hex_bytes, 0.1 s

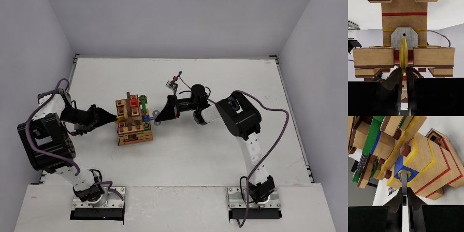R -56 854 469, -98 0 -20, -10 85 51, 6. L -235 803 439, 75 64 13, -17 0 99, 7. Camera 965, 1 87 49, 100 -1 0

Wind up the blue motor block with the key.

800800800805804A1DFFF800800800800800800FFF
